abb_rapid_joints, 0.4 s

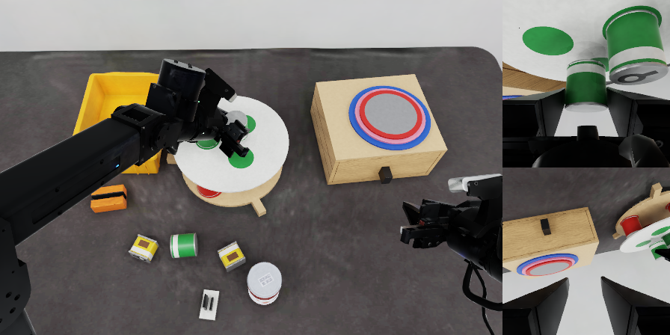R joints 3 41 40 -38 -14 8, 253 -249 201, 72 30 -63, -17 95 26, 32. L joints -27 109 84 -18 14 15, 451 26 147, 50 -53 -68, 74 67 2, 43. Camera 6 -3 734, 51 0 -86, -1 -100 -1
T_ROB_R: MoveAbsJ [3.4,40.7,40.4,-38.0,-14.1,7.8], vmax, fine, tool0;
T_ROB_R: g_MoveTo 32.5;
T_ROB_L: MoveAbsJ [-26.9,109.0,83.6,-17.8,13.9,14.9], vmax, fine, tool0;
T_ROB_L: g_MoveTo 42.7;

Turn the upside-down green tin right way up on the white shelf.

T_ROB_R: MoveAbsJ [2.2,38.3,35.0,-30.0,-22.2,21.3], vmax, fine, tool0;
T_ROB_R: g_MoveTo 38.5;
T_ROB_L: MoveAbsJ [-31.1,94.2,59.4,6.7,9.8,4.0], vmax, fine, tool0;
T_ROB_L: g_MoveTo 0.0;
